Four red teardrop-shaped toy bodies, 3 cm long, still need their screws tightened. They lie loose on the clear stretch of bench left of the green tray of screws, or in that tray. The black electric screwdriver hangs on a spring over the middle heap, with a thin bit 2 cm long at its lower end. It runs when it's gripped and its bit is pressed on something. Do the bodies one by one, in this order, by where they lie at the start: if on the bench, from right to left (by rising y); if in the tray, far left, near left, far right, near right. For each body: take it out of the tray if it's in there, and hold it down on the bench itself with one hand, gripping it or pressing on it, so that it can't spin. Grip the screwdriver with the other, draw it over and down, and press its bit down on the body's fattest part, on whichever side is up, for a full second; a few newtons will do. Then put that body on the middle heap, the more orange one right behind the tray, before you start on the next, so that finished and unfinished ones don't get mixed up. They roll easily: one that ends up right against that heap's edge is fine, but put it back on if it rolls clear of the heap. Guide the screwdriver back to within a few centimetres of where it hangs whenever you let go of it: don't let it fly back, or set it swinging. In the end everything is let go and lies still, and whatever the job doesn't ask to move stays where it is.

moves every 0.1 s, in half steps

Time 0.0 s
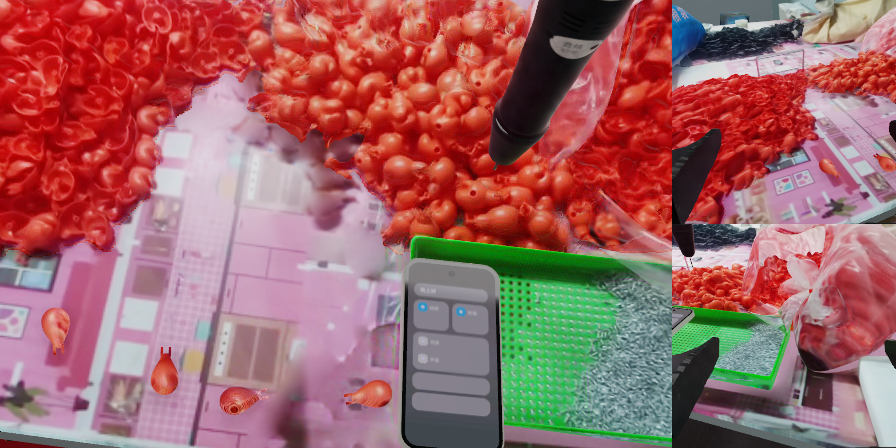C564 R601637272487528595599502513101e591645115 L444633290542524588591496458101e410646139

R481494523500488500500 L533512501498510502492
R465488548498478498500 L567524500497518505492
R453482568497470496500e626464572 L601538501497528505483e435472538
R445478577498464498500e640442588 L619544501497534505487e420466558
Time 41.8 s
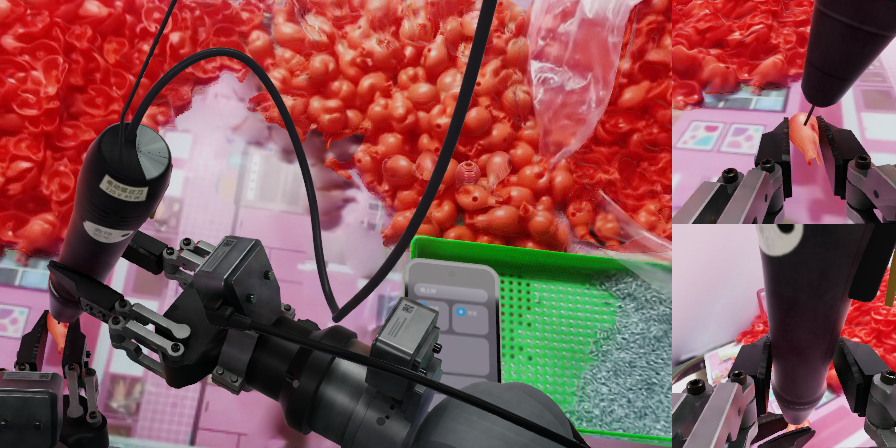C564 R472648312413515548550526583038e604642214 L467674309495540591600499506018e390641197

R498514498
R500514498
R500512498
R500512498
R500512498
R500512498
R500512498
R500512498
R500512498
R500512498
R500512498
R500512498
R500512498
R500512498
R500512498
R517484504
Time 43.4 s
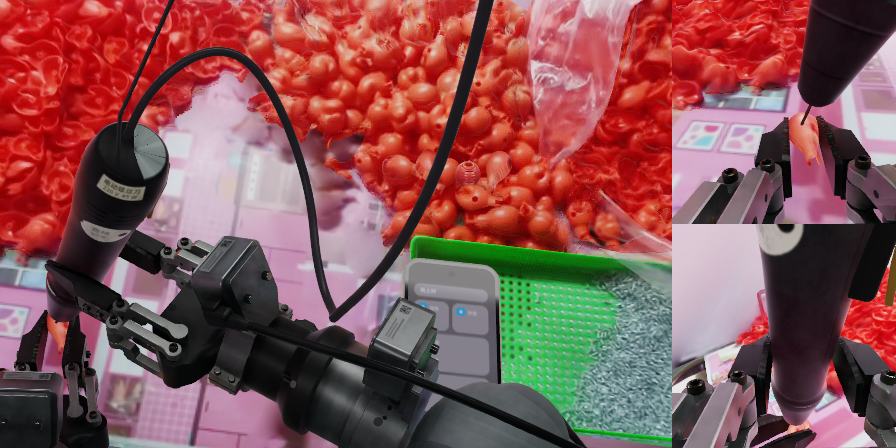C564 R472648312413515548550526583038e604642214 L467675309495540591600499506018e390641198

R531458507497500496490
R557424516501500494490 L509474505498506500490
R568396520505500495490 L517448508498512500490
R590416523507500493490 L537420517502516500490
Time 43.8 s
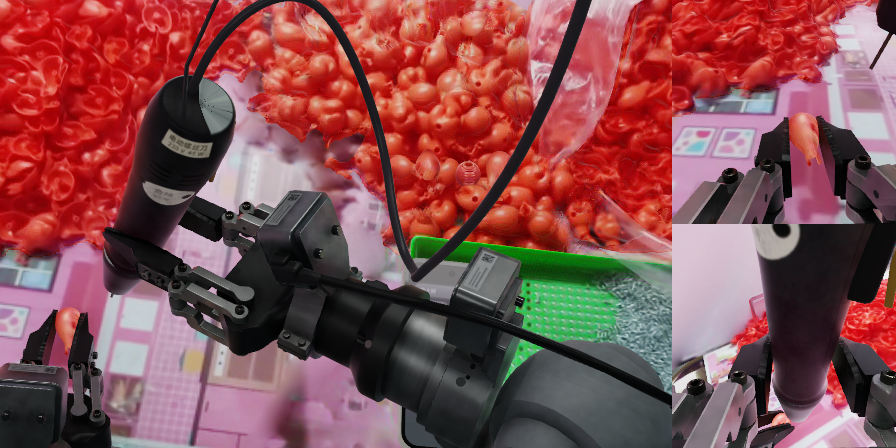C564 R482639314414520547551526582038e610636214 L469673309499544590600499501018e388639198

R608444518506500489490 L548404527506516499490
R624466520506500485490 L572422538506512497490e543532542
R626470520506500485490 L591446543506510497490e570552552
R629474521506500483490 L602468546506508497490
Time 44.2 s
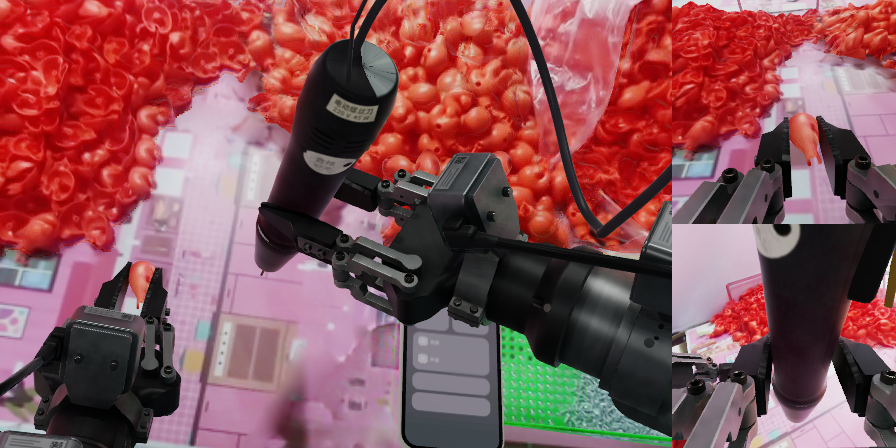C564 R506633318416527547553519583038e623625209 L483662314509544590600499491018e396644206

R629476521506500483490 L604476549504506499490
R629474521506500483490 L612482548502506500490
R629476523506500483490 L611480552504506499490
R629476523506500483490 L609484551504506499490
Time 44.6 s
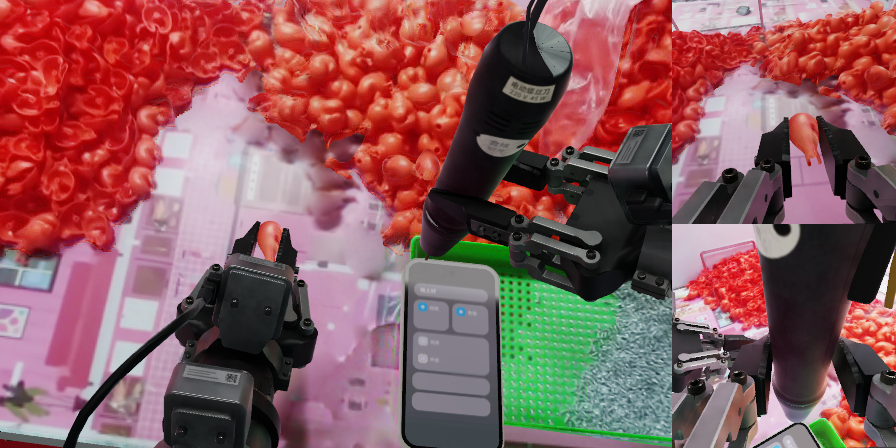C564 R536632321421539547554510584038e632613203 L509661324514544589599499485018e418652221

R629478523506500483490 L609484551504506499490
R608478520506500487490 L611484550504506499490e585488572
R587478517506502489490 L609484551504506499490e582476573
R546480511505502495490 L594488547
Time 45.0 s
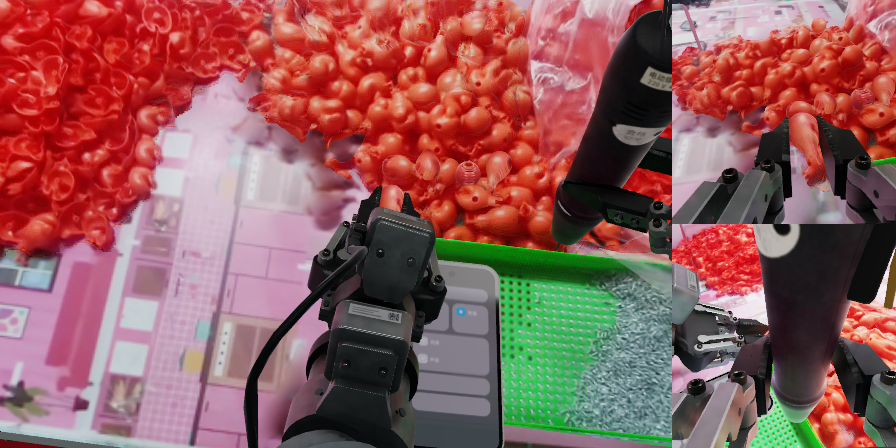C564 R555631324424545547554503584038e635607201 L531661333518543588598499481018e434651233

R517482508 L583496540502504500490
R501484504 L555512530e536478537
R499484504 L528518522e514478528
R499484504 L510508513504500501514
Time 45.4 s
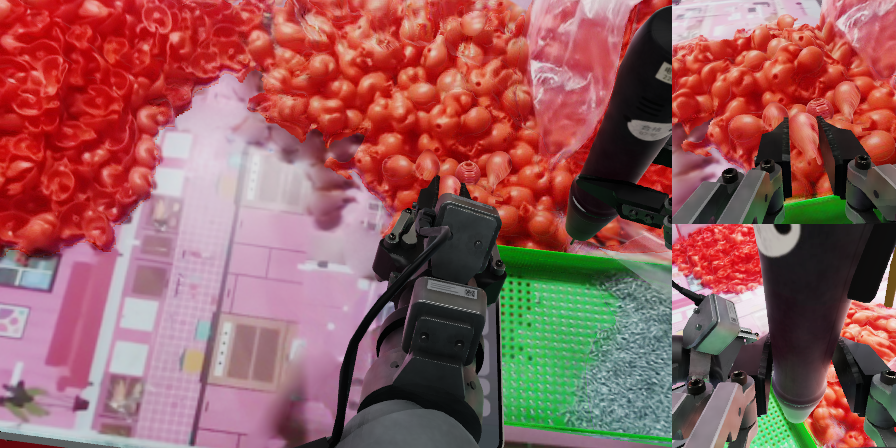C564 R557630324425545548555503584038e635607200 L541667337519544588598499479018e442648239

R500488502 L503492506504500499514
R500490502 L501482506504500499512
R498494502 L501482506
R498496500 L501482506
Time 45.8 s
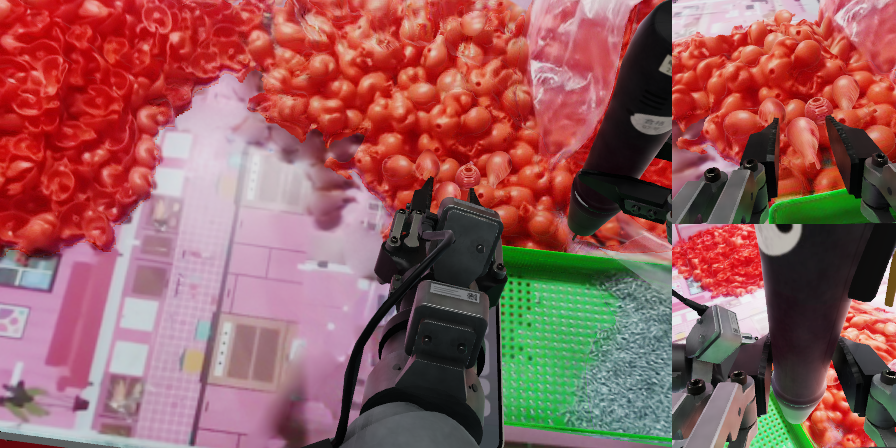C564 R557629325425545548555502584038e635607200 L542667337519544588598499479030e443648239

L501482506
L501486504
L500490502
L498494502
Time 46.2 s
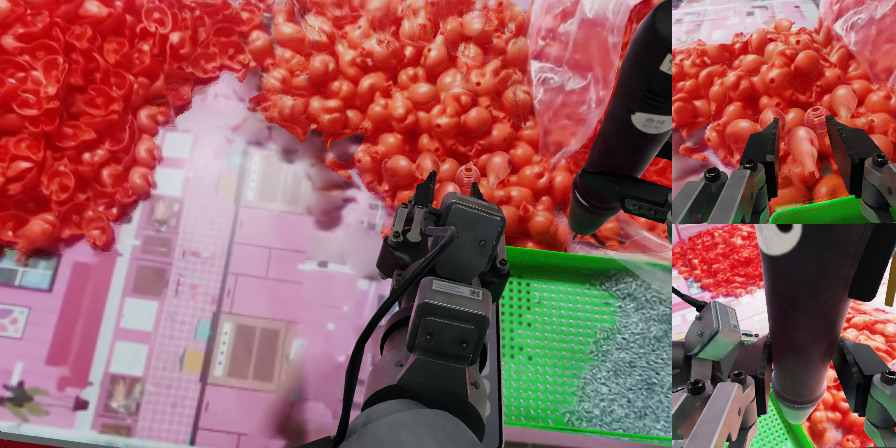C564 R557629325425545548555502584038e635607200 L542665337519543588598499479030e443648240

L498496502
hold
hold
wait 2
L497476490
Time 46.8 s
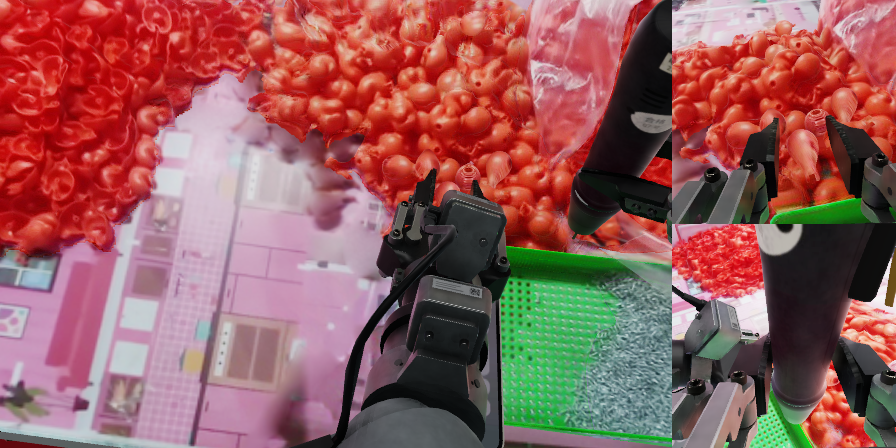C564 R557629325425545548555502584038e635607201 L541664337519543588598499479030e442648240

L495454482
R484494513500500502490 L474446477504498497500
R467490525503500504490 L448452475504496497500e448486502
R455486535505500505490 L415472474506496499500e419488488
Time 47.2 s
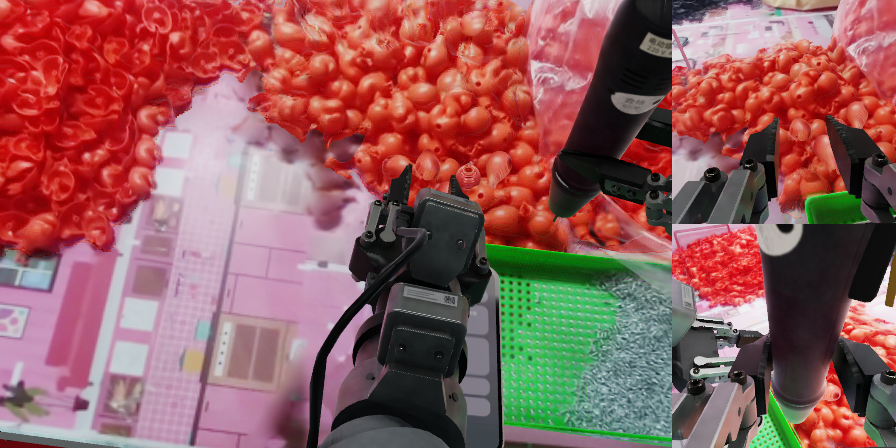C564 R552627328424542549555501584038e633608204 L533655333517541590598499482030e435646239

R451486538505498507490 L398474477510496499500
R453484537503498508490 L387488474508494497500
R458486532503500506490 L389486474508492497500
R478494517 L408490477506494499500
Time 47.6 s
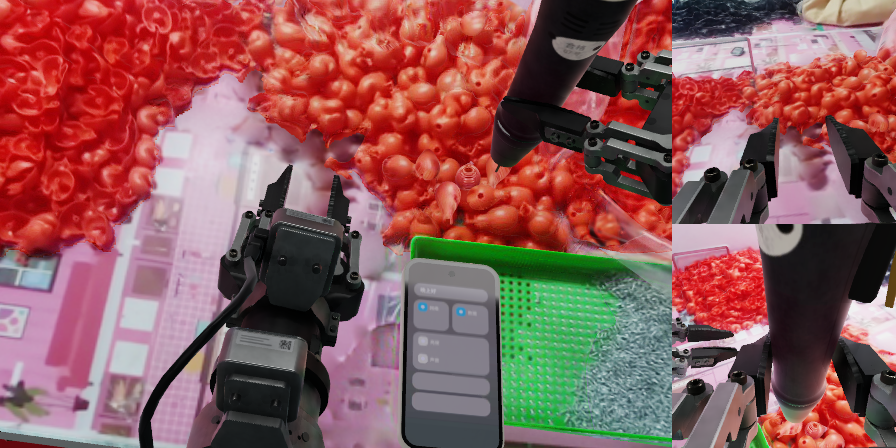C564 R543624335422538550554501584038e629610211 L510651329513534593599499487030e417644232

R495500505 L426492481506496499500e440500452
L462496487e471506466
Re504490499 L489506492
Re504490499
